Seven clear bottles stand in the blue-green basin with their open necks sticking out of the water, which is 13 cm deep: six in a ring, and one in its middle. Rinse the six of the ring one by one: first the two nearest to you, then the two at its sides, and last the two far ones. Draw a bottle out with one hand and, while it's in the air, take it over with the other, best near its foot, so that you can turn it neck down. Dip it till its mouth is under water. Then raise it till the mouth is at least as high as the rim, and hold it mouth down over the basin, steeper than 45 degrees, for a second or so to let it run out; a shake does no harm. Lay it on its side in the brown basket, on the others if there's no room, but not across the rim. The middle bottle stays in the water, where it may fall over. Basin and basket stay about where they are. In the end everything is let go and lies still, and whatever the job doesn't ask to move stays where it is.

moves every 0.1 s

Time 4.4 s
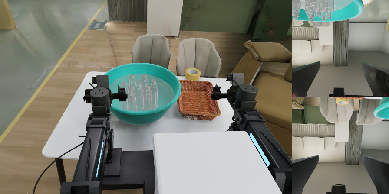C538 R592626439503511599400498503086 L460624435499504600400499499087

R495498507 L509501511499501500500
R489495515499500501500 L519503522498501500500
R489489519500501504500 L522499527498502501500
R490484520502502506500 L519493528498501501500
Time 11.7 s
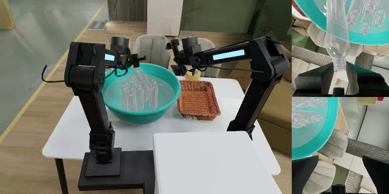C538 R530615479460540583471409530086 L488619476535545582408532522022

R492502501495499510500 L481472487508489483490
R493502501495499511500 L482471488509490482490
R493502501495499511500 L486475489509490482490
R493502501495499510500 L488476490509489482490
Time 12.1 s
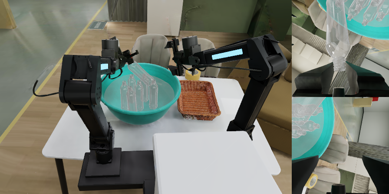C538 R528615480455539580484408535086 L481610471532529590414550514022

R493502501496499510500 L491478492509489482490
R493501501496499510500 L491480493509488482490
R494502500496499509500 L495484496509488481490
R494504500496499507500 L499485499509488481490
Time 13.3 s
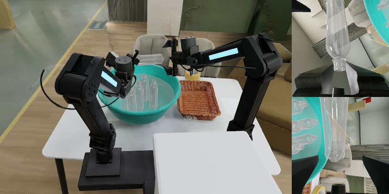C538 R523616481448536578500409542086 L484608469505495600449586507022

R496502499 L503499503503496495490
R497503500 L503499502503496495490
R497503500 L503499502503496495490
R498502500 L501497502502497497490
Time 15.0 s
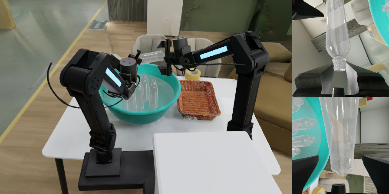C538 R517620488451537579498409541086 L486608470500492600454589507022

R491506519502502498500
R493505515
R496503508500500500460
R499501503500500500460
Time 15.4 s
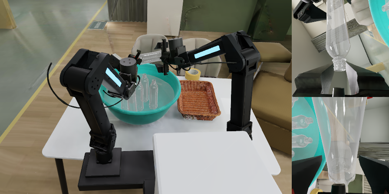C538 R514621492452536580498408540063 L486608470500492600454589507022

R501500501500500500460
R501500501500500500460
R501501500500500500460
R501501500500500500460
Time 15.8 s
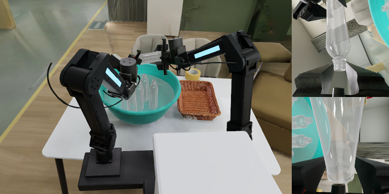C538 R514621493452536580498408540049 L486608470500492600454589507022

R500501501500500500460
R500501500 L500500500501500500535
L500500500501500500535
L500500500500500500527
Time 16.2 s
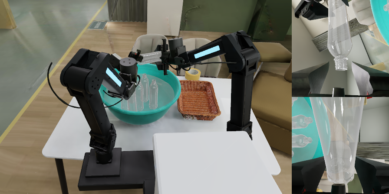C538 R514621493452536580498408540049 L486607470500490600455589508051

L500502500499500501508
L500503500
L500502500
hold
L490500490
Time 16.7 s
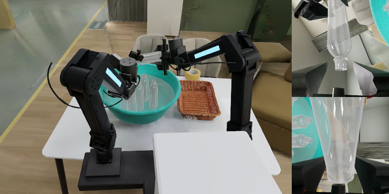C538 R514621493452536580498408540049 L485608469500491600455589508055

L480498481
L473498481498502503500
L472501485496504506500
R500500500511492481490 L474505491493508511500
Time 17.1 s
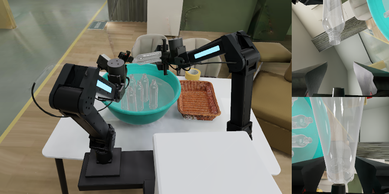C538 R515621493452536580494408538049 L474606463500493600451587507055

R500500500523484462490 L476507494491511515500
R500500500530479451490 L480508498490512517500
R500499501532478448490 L483505500491513517500
R500498501532478448490 L487505502491513517500
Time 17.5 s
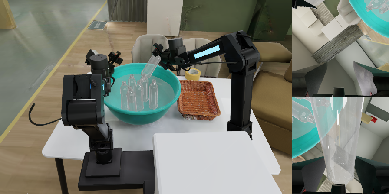C538 R515621493452536580438421498049 L464608463513506599435576504055

R500499501532478448490 L490505503491512518500
R489502505525482465490 L493504503491512518500
R476505509517486483490 L494504502492512517500
R471510501515487493490 L496504502492512517500
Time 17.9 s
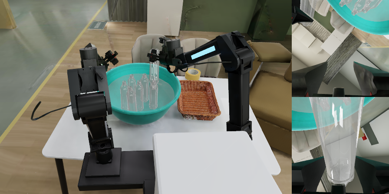C538 R511623496449533580417456465049 L461610465523521595421561505055

R471513492516486496490 L497503502492511518500
R474515484516485497490 L498503501492511518500
R477516481516484497490 L498504501491511517500
R481517479516485497490 L498504501491511517500
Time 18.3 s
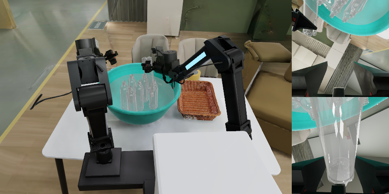C538 R502631491436522573424469443049 L459611466529538588411544510055

R483518478516486497490 L498504501492511517500
R489523484510491499490 L497504501492511517500
R495527491505496501490 L497504502492510517500
R500531495 L497504503492510517500
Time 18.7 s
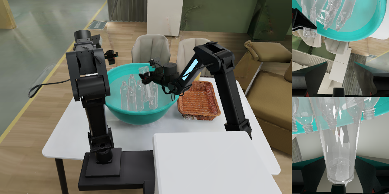C538 R499642486429516569429477433049 L458613467530553579405526519055

R500532494 L497504503491510517500
R499517496 L498504503493508514500
R499503498 L499505503495507511500
R499495499 L500503502497504506500
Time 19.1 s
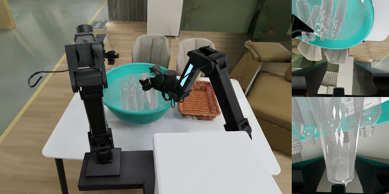C538 R500649485429515569430477433049 L458615468528564571404512526055

R499497499 L500500501
R499483502 L500498501
R498469504 L500498502
R498467505 L500497502
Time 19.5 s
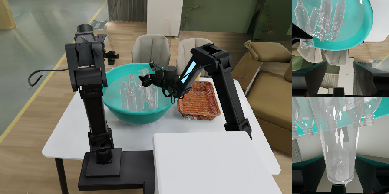C538 R499642486429514569430478433049 L458615469527565571404511527055

R501470505 L500498501
R504470506
R504471506
R506471507
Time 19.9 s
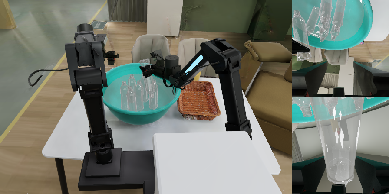C538 R500630488429514569430477433049 L458615469527565571404511527055

R508474506
R508474507
R504484504
R504489502
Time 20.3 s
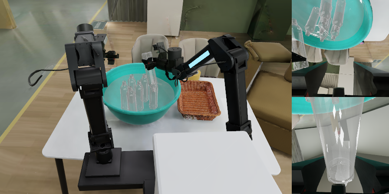C538 R503622491429515569429477433049 L458615469527565571404511527055

R506489503
R507485504
R506487503
R504490502
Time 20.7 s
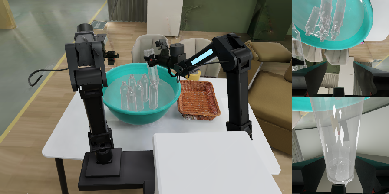C538 R506619492429515569429477433049 L458614469528565571404511527055

R504491502
R504491502
R503490502
R503490502
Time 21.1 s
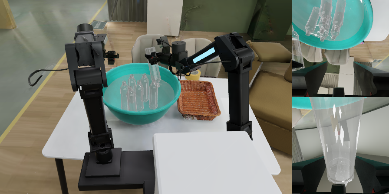C538 R507616493429515569429477433049 L458614469528565571404511527055

R502493501
R501496500
R500497499
R500496499
R499496499
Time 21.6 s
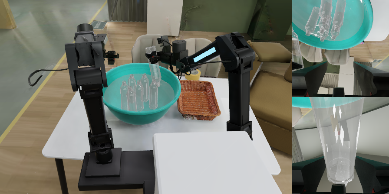C538 R508615493429515569430477433049 L458614469528565571404511527055

R500497500
R500498500
R500498500
hold
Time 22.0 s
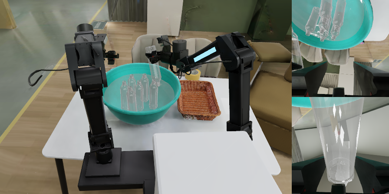C538 R507615493429515569430477433049 L458614469528565571404511527055

hold
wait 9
R514504504498501499490
R528508509496501499490
R536511512495502499490
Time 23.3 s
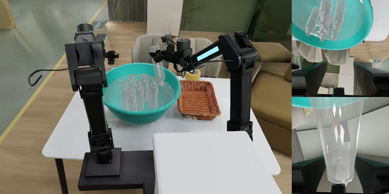C538 R515616496430517569429476434049 L458614469528565571404511527055

R534515510491503498490
R532516508487504498490
R530516508486505498490
R530516509486506498490 L509503504
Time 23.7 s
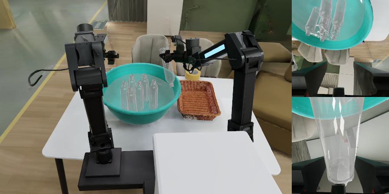C538 R528621500435529570424469443049 L458614469528565571405511528055

R531518509485506498490 L517506508
R530517508485505498490 L518508510
R529519507485505498490 L515512510
R529523507484505498490 L516514510500499502500
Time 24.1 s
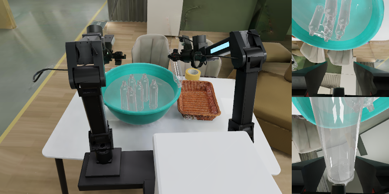C538 R540626503441542569419462455049 L466617472529565570405511530055

R528524507485505498490 L515513509
R528525507485506499490 L513514509500499502500
R528525508485506499490 L512517509
R526525507485505498490 L512518508499498502500
